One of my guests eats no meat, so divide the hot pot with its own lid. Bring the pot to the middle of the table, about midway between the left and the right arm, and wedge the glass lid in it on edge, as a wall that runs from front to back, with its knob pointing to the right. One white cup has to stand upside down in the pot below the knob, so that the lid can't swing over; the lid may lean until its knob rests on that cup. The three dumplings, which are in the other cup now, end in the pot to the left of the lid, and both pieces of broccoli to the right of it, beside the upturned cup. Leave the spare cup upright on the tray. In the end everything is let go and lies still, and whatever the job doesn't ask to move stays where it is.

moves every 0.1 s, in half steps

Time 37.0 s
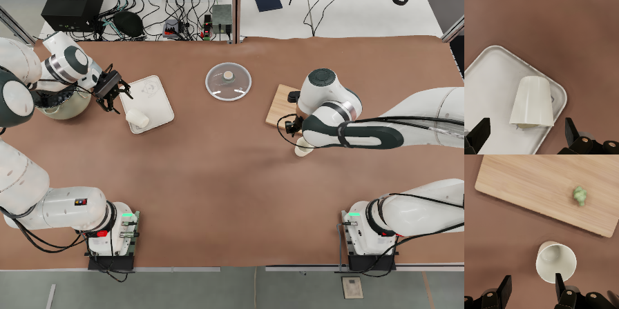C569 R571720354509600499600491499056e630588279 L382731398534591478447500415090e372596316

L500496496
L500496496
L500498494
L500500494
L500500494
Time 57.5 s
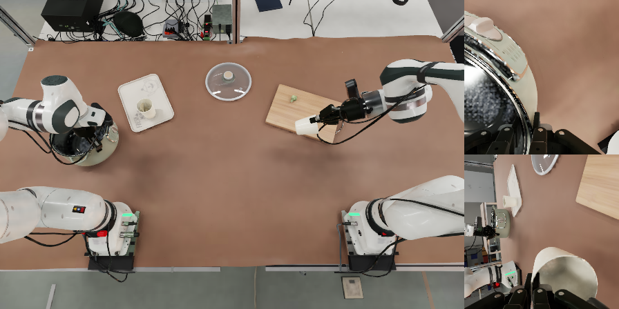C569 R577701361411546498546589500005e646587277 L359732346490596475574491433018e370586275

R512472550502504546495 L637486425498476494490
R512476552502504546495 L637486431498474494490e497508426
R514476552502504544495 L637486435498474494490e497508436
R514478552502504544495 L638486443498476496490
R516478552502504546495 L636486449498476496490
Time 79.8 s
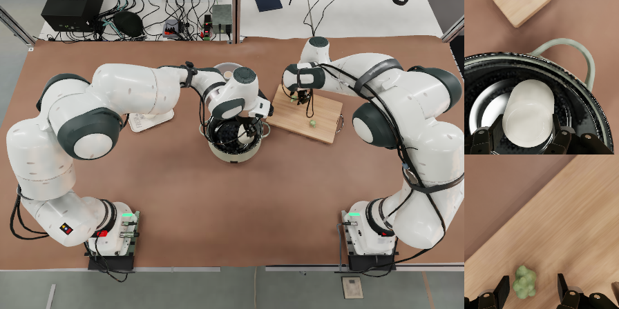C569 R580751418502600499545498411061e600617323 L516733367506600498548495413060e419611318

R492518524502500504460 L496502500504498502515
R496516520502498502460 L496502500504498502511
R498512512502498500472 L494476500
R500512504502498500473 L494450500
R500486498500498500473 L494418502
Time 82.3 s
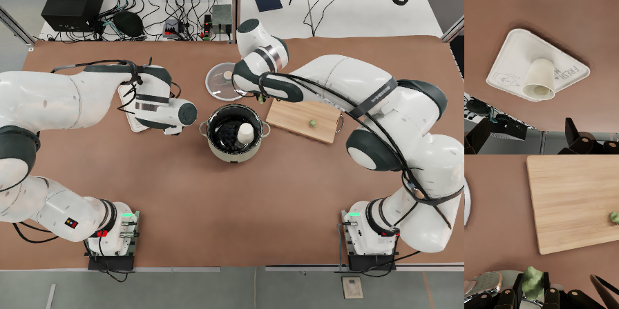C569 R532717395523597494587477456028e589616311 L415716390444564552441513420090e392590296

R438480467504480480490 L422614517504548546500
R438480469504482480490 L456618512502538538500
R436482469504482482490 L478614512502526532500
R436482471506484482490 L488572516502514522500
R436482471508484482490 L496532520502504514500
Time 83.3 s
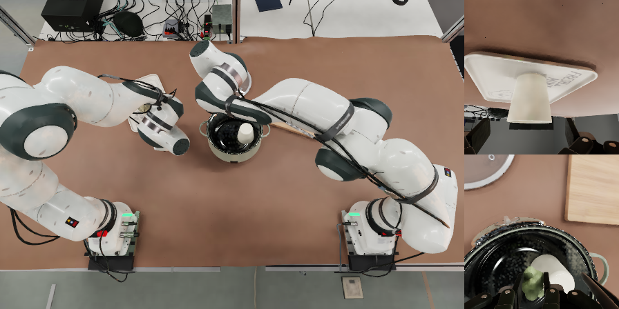C569 R506719381531595495591469474027e576633311 L407736392445551566423501436090e399597311

R516470514510500490490 L500490506
R520468514510500490490 L500494502
R520468514510500490490
R516474510508502492490
R512482504506502494490
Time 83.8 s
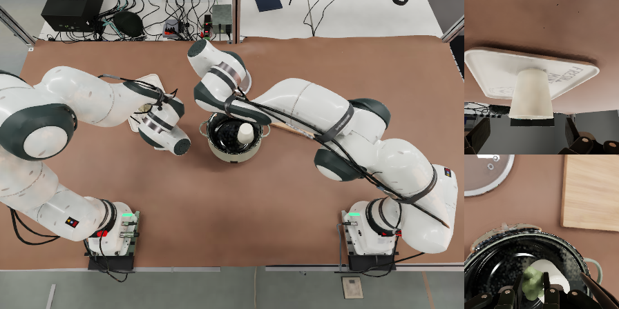C569 R507716383535594499590466474027e576634311 L408735393445550567423500436090e399597311

R506488500504504496490
R504494496
R502498494
R500500496
R500500496
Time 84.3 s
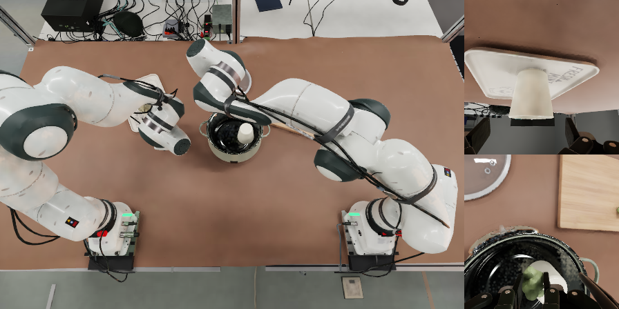C569 R508715383536593499590465472027e576634311 L408735393445550567423500437090e399597311

hold
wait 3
R506524498
R510546498
R522576500
R528598500
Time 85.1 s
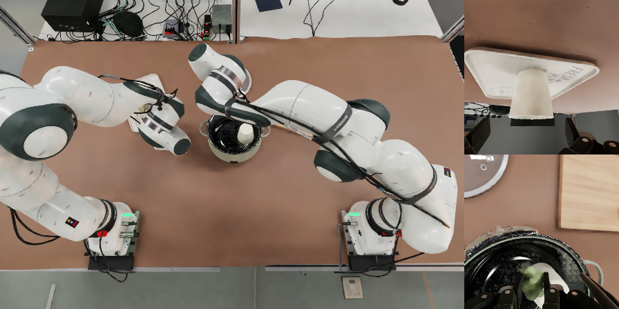C569 R509720383537593499589465472027e575634310 L408735393445550567423500437090e399597311

R532596498 L492518510
R530582496 L484532520
R526562496 L472550538
R520550496 L462566554
R518544496 L460572558
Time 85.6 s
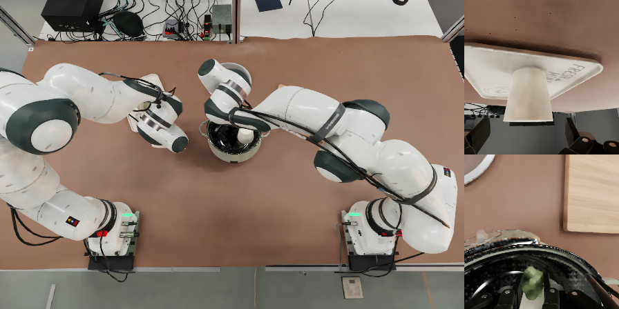C569 R515737383537593499589464472027e575634310 L403738397444549567423498436090e399599315

R518542496 L464572554
R516536496 L470566548500500494500
R512532496 L476560546500502494500
R506518496 L482550538500502494500
R502508496 L488542532500502494500
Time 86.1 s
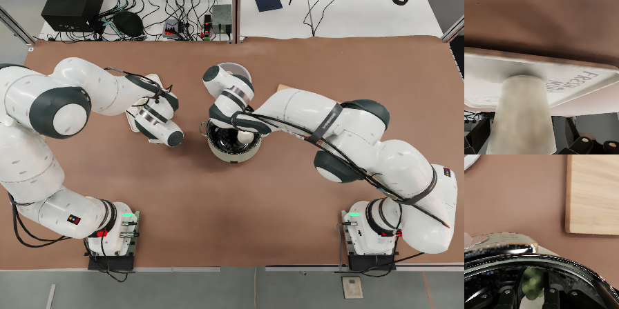C569 R518743383538593499589464472027e575634310 L396745405443549566424497436090e399604323

L496534520500502494500
L502526512502502492500
R496498498502498504514 L506522506502502492500
R498500498502498504512 L506520504502502494500
R500498496500500504512 L506520504500502494460
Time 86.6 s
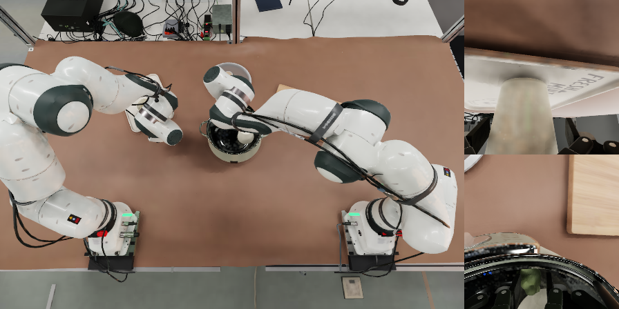C569 R517744383537593500589465472037e575633310 L395747407443549566424498435090e399606325

R500498496500500502506 L506520504500502494460
R492478498 L504518504500502494460
R482458500 L500516504500502496460
R474436500 L500514500500500498460
R468418500 L502514498498500498460
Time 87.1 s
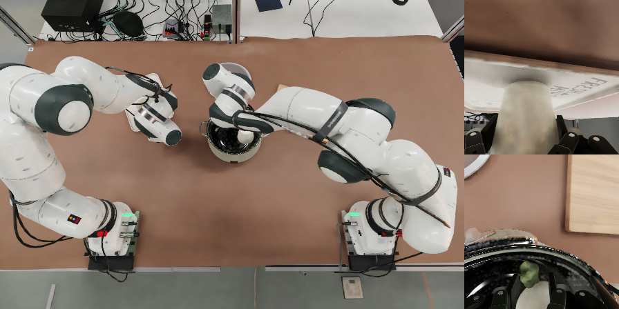C569 R516738382535594500590466472040e577630309 L396747408444549567423500436071e399606325

R458398502 L502490496498500498460
R450384504 L502464496
R492380506498498500500 L514424490496498498490
R534380510498494504500 L526384484496498496490
R596410509496486508500 L540366474494494496490
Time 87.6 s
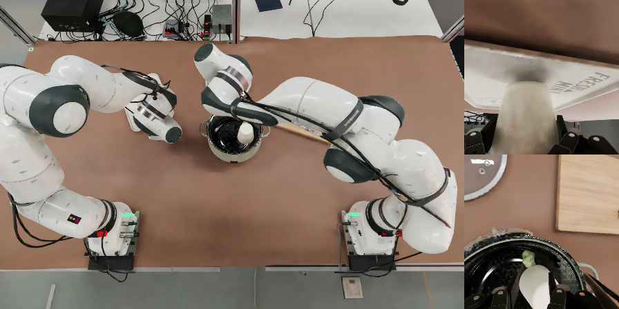C569 R513716383534594502591468473040e581624307 L398743408446552566423501436071e398603322

R646436505492478512500 L550358464494492494490
R680470497488472516500 L558374450494492494490
R696494488486468520500 L562394439492492494490
R698514482488468522500 L563412433490490494490
R692524482490466524500 L567424433490490494490
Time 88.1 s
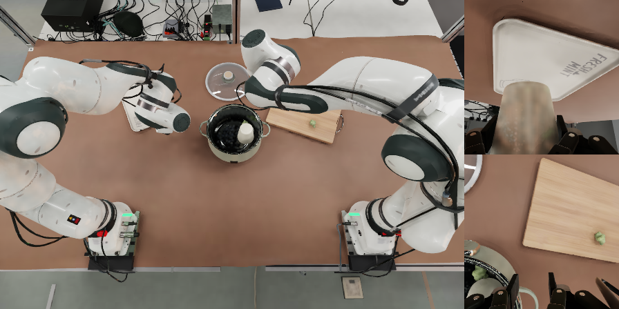C569 R540711386526597503596475488040e600603302 L411728405447558562426504432071e395596310

R684536484490466524523 L567426435490490494490
R678542491492466524523 L570424441490488494490
R672552499492468522522 L568420445490488494490
R668558507494468522509 L568418447490488494490
R658562511494470522500 L568418447490488494490
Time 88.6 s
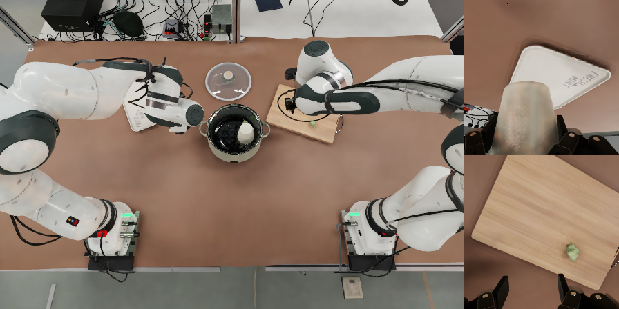C569 R574721383513599501599487510063e621592297 L426721397449566555431507428071e396593304

R650564513494472524500 L568420443488488496490
R618552513496478522500 L570426441488488494490
R592538517496484520500 L574430439486488494490
R550514520498492514500 L574438439486488492490
R520496522500498510500 L575442437484486492490
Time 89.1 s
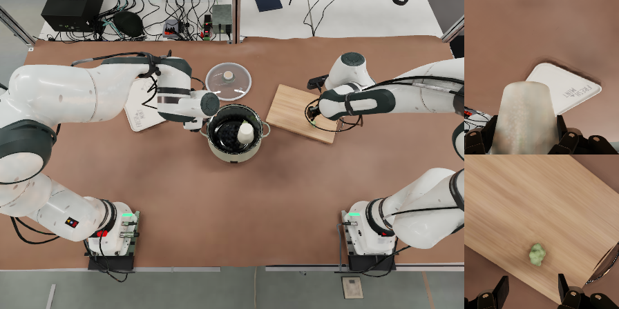C569 R598734382503600499596497527063e628591298 L443712390451574547438509422071e397592300

R502488526500502508500 L577448435482486490490
R496484526500502508500 L579454435482486490490
R496484526500504508500 L583464435480486488490
R496484526500504508500 L585474435478484488490
R498486526502504506500 L589482433476484486490
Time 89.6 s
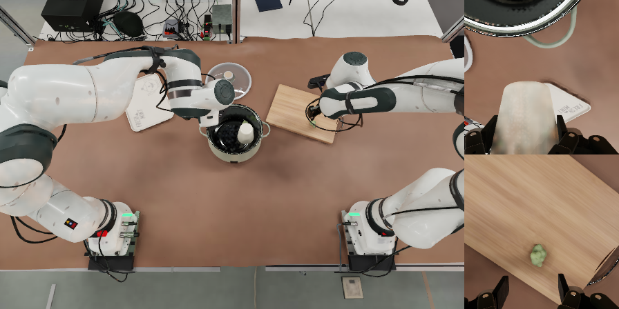C569 R598733382501600499596499527063e628591298 L458707383456581539446511417071e399592300

R502490522 L591486433476484486490
R504494514 L593488433476484484490
R504500506 L595488431476482484490
R502502502 L595488429476482484490
L595486427476482484490
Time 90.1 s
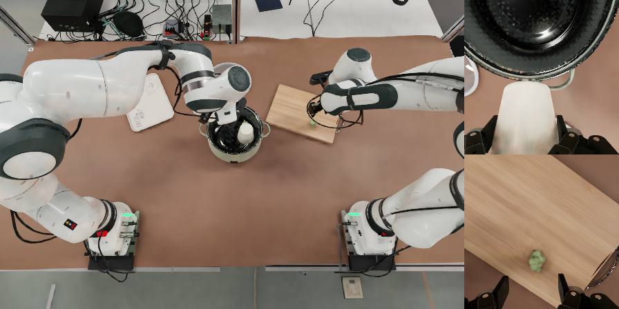C569 R598731385499600501597501525063e629591298 L476707376465590525456508410071e404596304

L597486427476482484490
L597484425476482482490
L591482427478484484490
L583482429478486486490
L558482440482490492490
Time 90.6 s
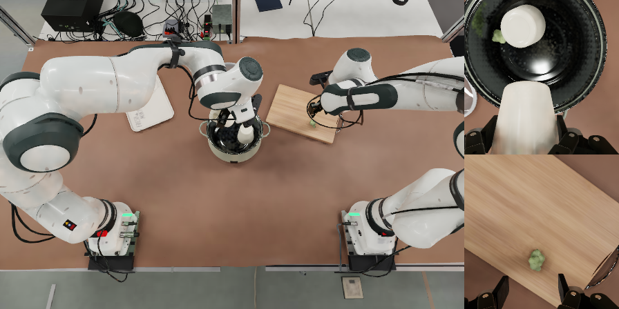C569 R598732385499600500597501525063e629591298 L491707370474596515466506406071e408599308

L534482450484494496490
L516480456488498500490
L508480458488500502490
L506478458490500502490
L506478456490500502490
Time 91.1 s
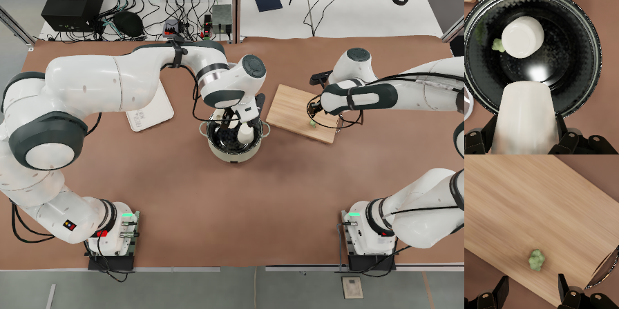C569 R598731385499600500597501525063e629591298 L495707367476597511469503405071e409600310

L504480464492502502490
L502484476494502502490
L496490488
L494494498
L492496502
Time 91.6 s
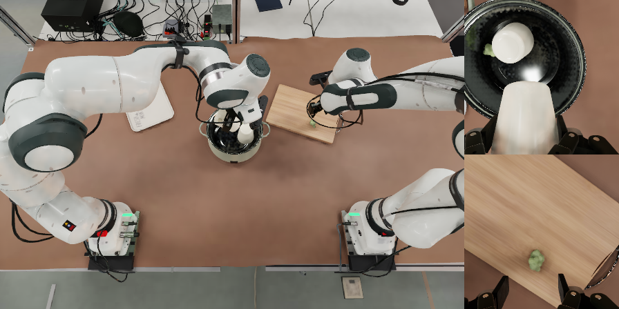C569 R598732385500600500597500525063e628591298 L496705363475597507469499405071e410600309

L492496502
L492496502
L494498502
L494498502
L494500500
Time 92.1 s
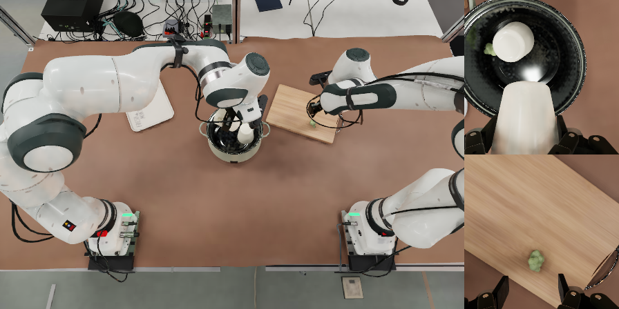C569 R598732385500600500597500525063e628591298 L496704364475597508468499405071e410600309

L496502500
L496504498
L496504498
L498502498
hold
hold
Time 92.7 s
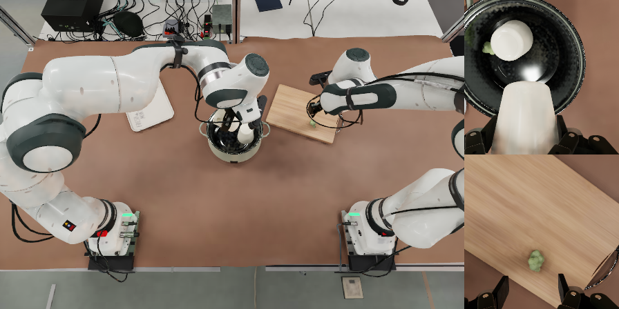C569 R598732385500600500597500525063e628591298 L495705363475597508468499405071e409600308

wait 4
L502510500498500492490
L502520500496500484490
L500538500492500470490
L494548500488500460490
L488556498486500454490
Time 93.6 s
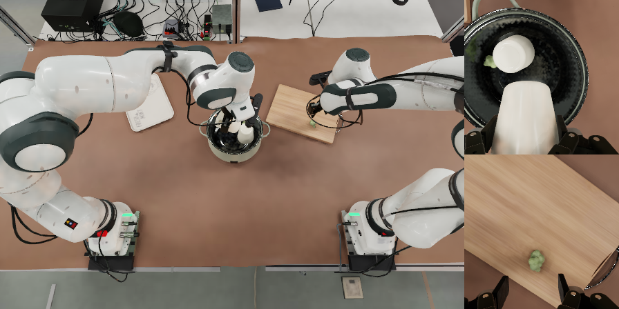C569 R598732385500600500597500525063e628591298 L497709364488599503469499405071e406598308

L484558496486502452490
L484558494488502452490
L488558490488502452490
L492556488488500452490
L496552490486500450490
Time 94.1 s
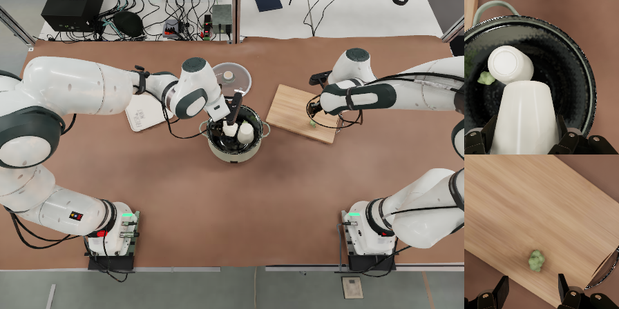C569 R598732385500600500597500525063e628591298 L495722364525596491469499405071e397595309

L500538492488500452490
L506526494488502454490
L514516494486502454490
L524510496484502452490
L530506498484502454490
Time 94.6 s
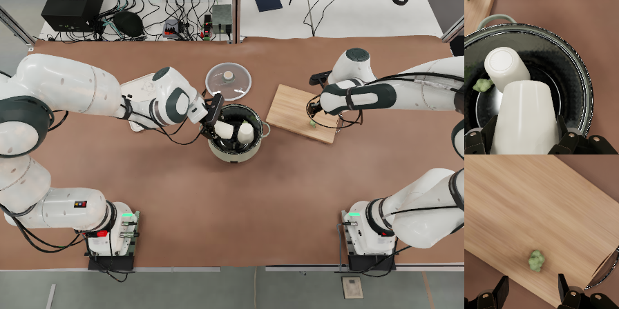C569 R598732385500600500597500525063e628591298 L491726363549586484469500405071e391596312

L534502500484502454490
L538496500486502456490
L538492498486502456490
L538488498484502456490
L538484498484500456490
